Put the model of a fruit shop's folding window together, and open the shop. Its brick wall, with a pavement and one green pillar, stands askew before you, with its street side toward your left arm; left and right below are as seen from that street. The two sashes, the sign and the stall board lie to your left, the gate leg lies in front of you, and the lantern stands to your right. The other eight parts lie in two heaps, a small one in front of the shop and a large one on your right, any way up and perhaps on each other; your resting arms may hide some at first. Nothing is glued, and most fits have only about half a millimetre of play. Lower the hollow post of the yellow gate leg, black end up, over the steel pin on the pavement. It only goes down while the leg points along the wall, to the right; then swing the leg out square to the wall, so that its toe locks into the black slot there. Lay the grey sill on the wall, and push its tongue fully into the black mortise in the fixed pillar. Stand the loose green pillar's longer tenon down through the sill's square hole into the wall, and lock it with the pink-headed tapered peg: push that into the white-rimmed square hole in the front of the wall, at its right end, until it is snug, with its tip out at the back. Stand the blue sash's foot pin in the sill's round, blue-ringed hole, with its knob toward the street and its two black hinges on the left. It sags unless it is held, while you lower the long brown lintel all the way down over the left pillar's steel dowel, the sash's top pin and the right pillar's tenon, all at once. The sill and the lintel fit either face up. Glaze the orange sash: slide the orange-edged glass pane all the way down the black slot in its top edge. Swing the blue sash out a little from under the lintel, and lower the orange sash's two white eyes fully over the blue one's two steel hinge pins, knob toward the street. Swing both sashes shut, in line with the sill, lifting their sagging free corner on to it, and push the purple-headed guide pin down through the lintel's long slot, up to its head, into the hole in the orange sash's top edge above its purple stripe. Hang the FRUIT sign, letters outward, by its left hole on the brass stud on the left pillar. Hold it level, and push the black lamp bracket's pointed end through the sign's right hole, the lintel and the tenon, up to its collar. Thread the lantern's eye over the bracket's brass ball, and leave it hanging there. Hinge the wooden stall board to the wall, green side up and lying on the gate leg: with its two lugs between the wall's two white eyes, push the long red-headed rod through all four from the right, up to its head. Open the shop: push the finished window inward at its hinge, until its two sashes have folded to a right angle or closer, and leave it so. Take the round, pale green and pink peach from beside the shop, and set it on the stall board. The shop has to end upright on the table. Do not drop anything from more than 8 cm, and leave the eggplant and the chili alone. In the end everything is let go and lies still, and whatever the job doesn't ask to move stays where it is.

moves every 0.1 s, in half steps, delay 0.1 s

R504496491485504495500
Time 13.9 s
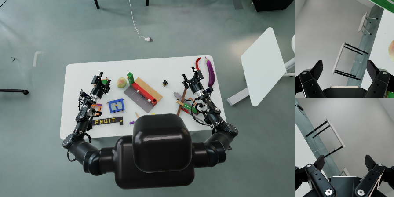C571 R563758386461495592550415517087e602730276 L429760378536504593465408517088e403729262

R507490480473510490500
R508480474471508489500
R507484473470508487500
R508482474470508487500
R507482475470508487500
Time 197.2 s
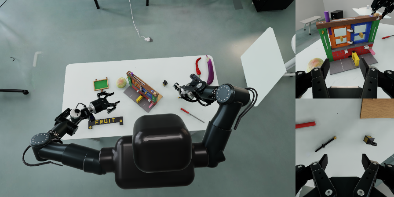C571 R551768349497594533424476561075e579655304 L447758337574543552445495583065e384691258

L460526467485522527500
L464524470488520528500
L465524472486520529500
L468524472486520529500
L469524474489518529500
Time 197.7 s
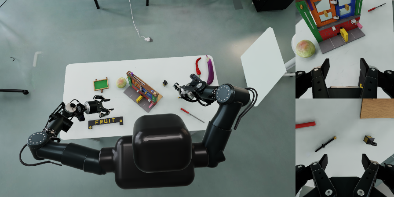C571 R551768349497594533424476561075e579655304 L439766328569565531462496593065e384687259

L471524473490518531500
L474524476490518531500
L479524475491518533500
L482526476491516533500
L483528475491514533500
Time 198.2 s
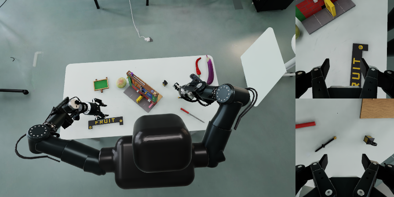C571 R551768349497594533424476561075e579655304 L431774319550585513478498597065e386679265

L483530475492512535500e515482530
L485530474494510534500e520480535
L483530475495510535500
L487532477495508535500
L490532478496506530500
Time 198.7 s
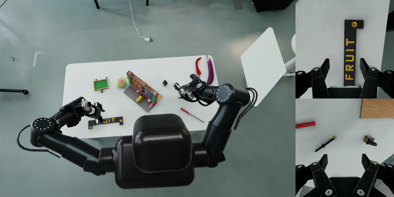C571 R551768349497594533424476561075e579655304 L424783311518598502487500599065e390676272

L497520488498504517500
L498520489499502510500e519496528
L498524492499502510500e521498532
L497522495499504510500
L502514499499502505500
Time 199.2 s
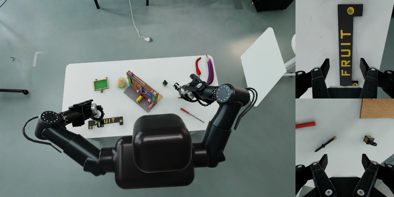C571 R551768349497594533424476561075e579655304 L422790308503600501489500599065e394677279

L501514497
L500514500
L500514500e514498517
L501516502e516496521
L500514504502502503500
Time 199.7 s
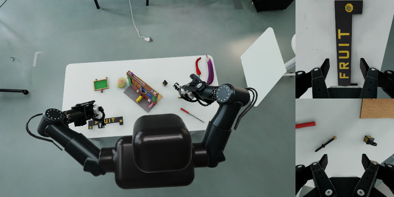C571 R551768349497594533424476561075e579655304 L422793307502600500488501599065e396678282

L502508503
L502504499
hold
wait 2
L503514501
L503524501
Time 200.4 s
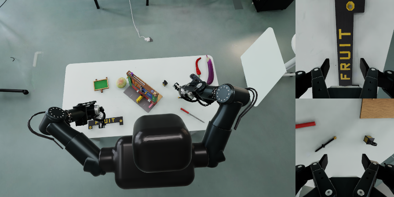C571 R551768349497594533424476561075e579655304 L422795308500600500489500599065e398679284

L502524499
L500518500
L501516502
L501510502
L501510502
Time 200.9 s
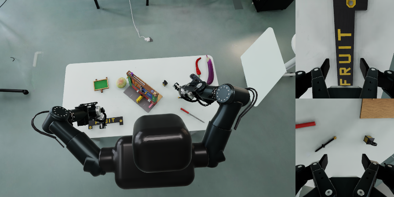C571 R551768349497594533424476561075e579655304 L422800308500600500489500599065e399682286

L501512502
L503514501
L503510501e510502510
L501506502500500500460e509498508
L498500504500500500460
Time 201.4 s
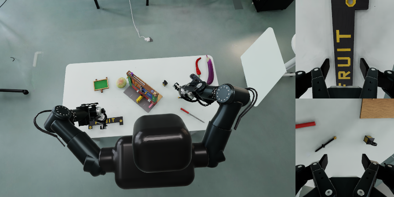C571 R551768349497594533424476561075e579655304 L423803307501600500489500599059e400684287

L500498504500500500460
L499498503500500500463
L499500503500500500463
L500500500500500500463
hold
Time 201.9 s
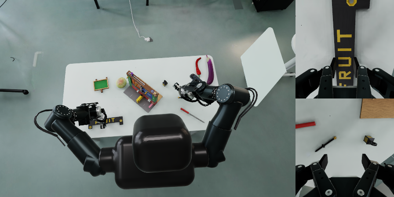C571 R551768349497594533424476561075e579655304 L422803308501600500489500599038e400684287

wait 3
L502472503502502499490
L505446504505502497490
L510436517512506493490
L517440522516508491490
L529446530523512487490
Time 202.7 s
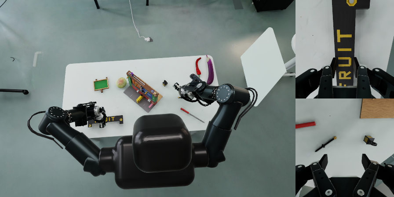C571 R551768349497594533424476561075e579655304 L424793309504600505493495600038e397677283

L534452536528516484490
L536456535528518484490
L538458534529518483490
L538460534529516483490
L537462532530516485490
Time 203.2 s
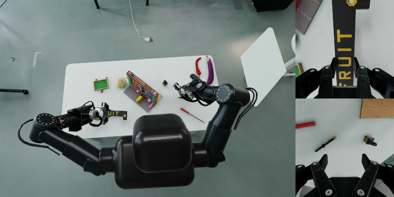C571 R551768349497594533424476561075e579655304 L434781318520594527506471596038e392672275

L539462531531516486490
L539464528529516486490
L539464528530516485490
L539464531531514486490
L540468525531512486490
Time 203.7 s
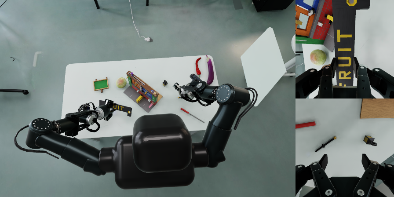C571 R551768349497594533424476561075e579655304 L445771327538579548514443581038e390672270

L543468526532514488490
L544472523531514489490
L546472524532514488490
L545476525532512488490
L546476524532510488490
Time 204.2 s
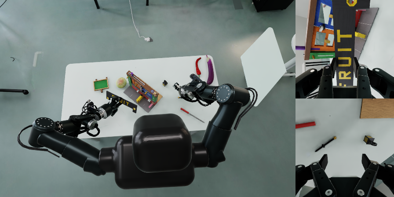C571 R551768349497594533424476561075e579655304 L456762334552556564515420558038e390677272

L545478522532510488490e503552512
L547478521532510488490e502560508
L543482522532506488490
L547482521535504489490
L550482522535504489490
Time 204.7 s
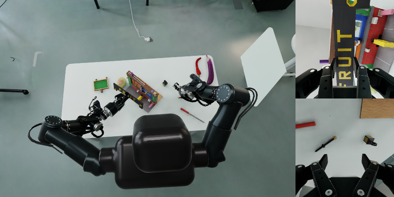C571 R551768349497594533424476561075e579655304 L467755341562528574510404528038e392689276

L548482519531504489490e507584484
L523494512517500493490
L518500511511500496490
L521492513514500496490
L521492513511500496490
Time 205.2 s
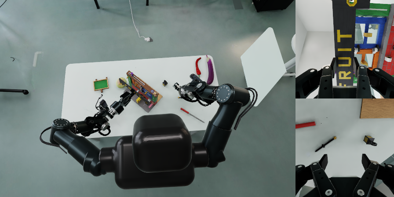C571 R551768349497594533424476561075e579655304 L476751345565507576504400506038e394704276

L515498510507500496490
L512498509505500497490e504530486
L512498509e503528485
L508502509502500499490
L509500508
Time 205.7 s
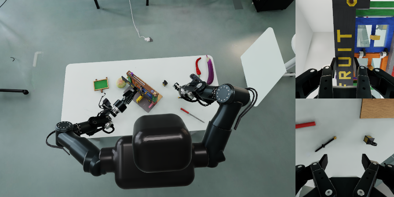C571 R551768349497594533424476561075e579655304 L480750347565501576502400500038e396711274

L510498510503500498490
L508498509e504526484
L505500504e500522479
L496504500
hold
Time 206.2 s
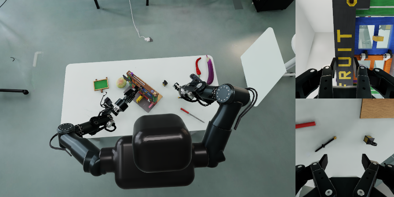C571 R551768349497594533424476561075e579655304 L482749349565499576501400499038e397715273

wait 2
L501500502
L503500505
L505500509
L508500509e505520485
L508500509e505526481
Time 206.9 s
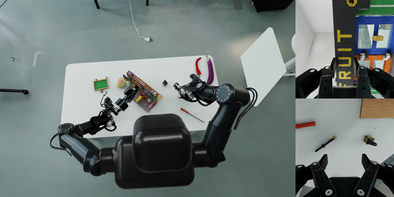C571 R551768349497594533424476561075e579655304 L482749350566500575501400498038e398715273

L504502507
L507500505
L508500507
L510500510e508518493
L511498512e508520491
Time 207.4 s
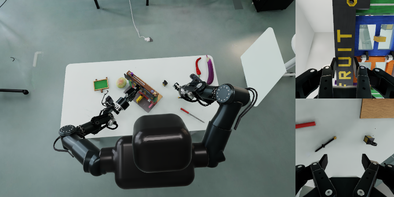C571 R551768349497594533424476561075e579655304 L484750352565500576501400499038e399719271

L509500511
L508500509
L506500506
L504500502
hold
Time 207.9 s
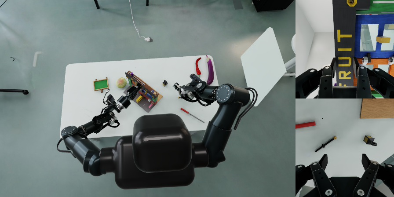C571 R551768349497594533424476561075e579655304 L486750354565500576501400499038e401722271

hold
R504506502493516504460
R508510502489530509460
R506512503487534510467
R508512502486536508486
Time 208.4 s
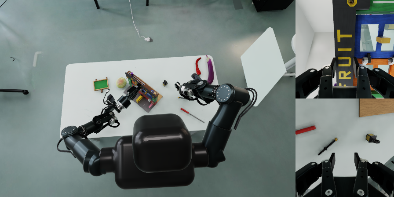C571 R552769349497596528434477572040e579657304 L486750354565500576501400499038e401722271

R507512505488536507495
R509512504488536507500
R508516502487536510500
R511518503487536510500
R514524501486536508500e494520510
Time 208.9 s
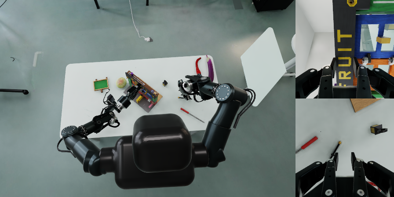C571 R554772350497599517463483592031e581662307 L486750354565500576501400499038e401722271

R515528503486536508500e493524511
R519536501488534507500
R522540501488534507500
R522546499486534508500
R521546500488532507500
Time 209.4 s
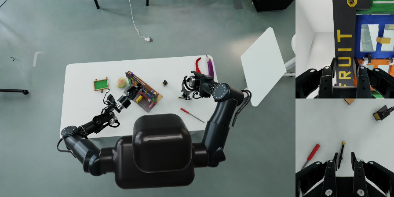C571 R558780350493600507496493600031e581669309 L486750354565500576501400499038e401722271

R514532496493518504500
R508528498495510503500
R504528500497510502500e489522509
R503530498497510502500e488520507
R504520500
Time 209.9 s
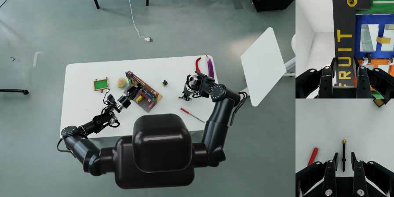C571 R561788350490599502511499599031e581677311 L486750354565500576501400499038e401722271

R503516498
R501516497
R499518498498502501500
R500516500
R499516498
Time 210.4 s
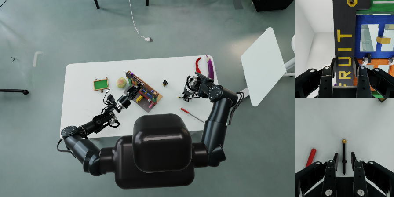C571 R562793350490599502513500599031e580680312 L486750354565500576501400499038e401722271

R499512498
R497506499
hold
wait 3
R498514501
R498524501
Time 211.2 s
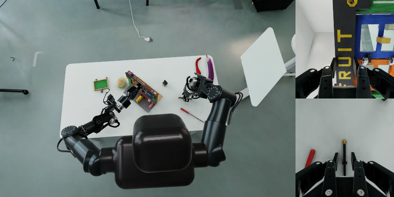C571 R561795350490599501514500599031e580683312 L486750354565500576501400499038e401722271

R499526498
R499520498
R499516498
R497510499
R497510499
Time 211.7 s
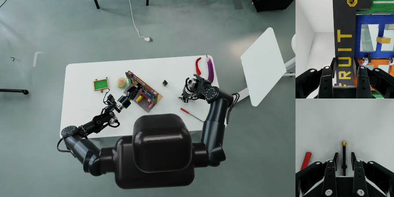C571 R561800350490599501514500599031e579687313 L486750354565500576501400499038e401722271

R498512501
R500516500
R499512498
R498506497500500500469
R500500500500500500469
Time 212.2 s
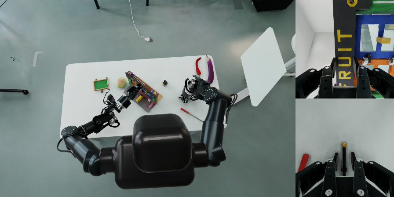C571 R561803350490599501514500599025e578690313 L486750354565500576501400499038e401722271

R499500498498500501482
R500500500500500500495
R500500500500500500495
R499500498500500500495
hold
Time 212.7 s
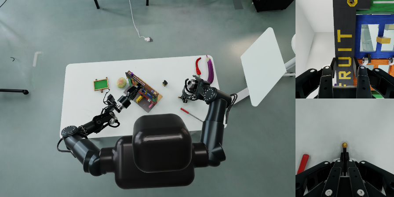C571 R561803350490599501513500599006e578690313 L486750354565500576501400499038e401722271

hold
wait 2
R498472497
R494446494500496500495
R482430485503488501495
R473430469505482501495
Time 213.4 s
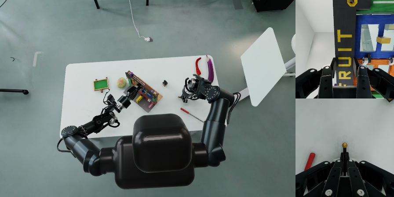C571 R559796348489599501511500599006e580683312 L486750354565500576501400499038e401722271

R464432449506476503495
R461434437506472503495
R461436425507470505495
R464436422509470504495
R466436418507472505495
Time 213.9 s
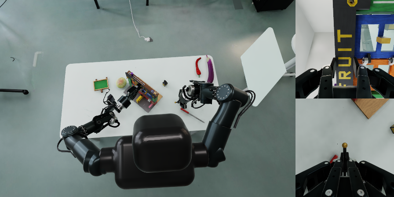C571 R550780333486599504488494599006e583664306 L486750354565500576501400499038e401722271

R465436419507470505495
R460438424509470504495
R455438427509468504495
R442442439509466504495
R431444452509466504495e489470481
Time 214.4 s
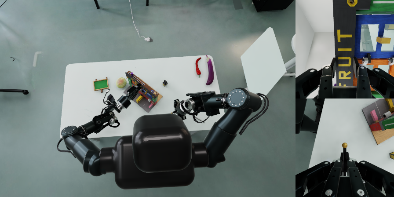C571 R539764313481598506462487591006e586650297 L486750354565500576501400499038e401722271

R428456472507470505495e478482494
R430468487506476503495
R437476495505480501495
R436480505505480501495
R432484514505482501495
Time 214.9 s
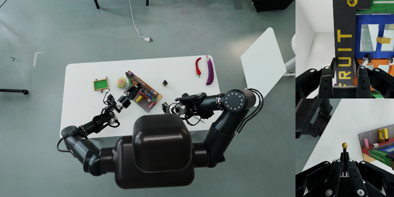C571 R524755307477597507444481581006e579646296 L486750354565500576501400499038e401722271

R432486518505482501495
R433488520504484502495
R433490525504484502495e456510516
R442494524504486502495
R447498524504490502495
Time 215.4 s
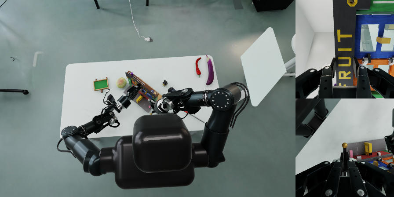C571 R506751312474596507432477570006e567646299 L486750354565500576501400499038e401722271

R452498521503490501495
R459498517503490501495
R475500512
R481502511
R482504513500496500495
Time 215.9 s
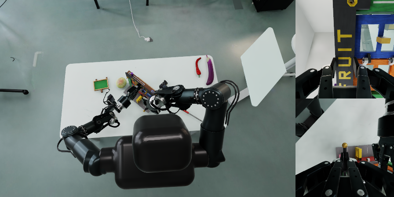C571 R496751317472596507428474565006e560648301 L486750354565500576501400499038e401722271

R482504513
R485504511500496500495
R491502505e485498497
R497506506e487498498
R500510512
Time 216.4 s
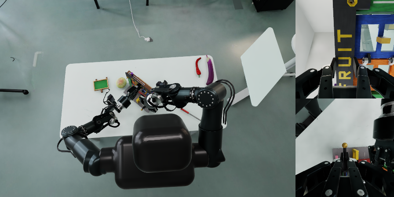C571 R493751319472596506427475563006e556649302 L486750354565500576501400499038e401722271

R500512512503498501495
R501510509
R500506504
hold
hold
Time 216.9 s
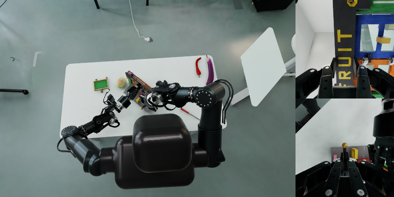C571 R493753321471596507426474562006e555650302 L486750354565500576501400499038e401722271

hold
R502502503
R503504505
R506502506
R507500508
R508500509
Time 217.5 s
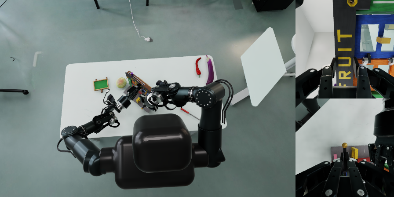C571 R493754322472596507426474562006e556651303 L486750354565500576501400499038e401722271

R508500509
R508500509
R508500509
R508500509
R509498511
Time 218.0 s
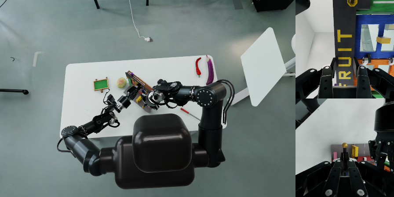C571 R495754323472596507426474562006e557651303 L486750354565500576501400499038e401722271

R510498513e498496497
R509498516e495496496
R508498514
R511500515
R513500518
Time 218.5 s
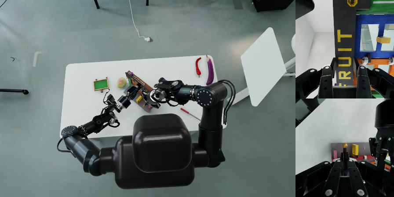C571 R497754325471596506426474562006e557650303 L486750354565499576501400499038e401722271

R515500522
R515500522
R510498513
R510498513
R512500516e494496497
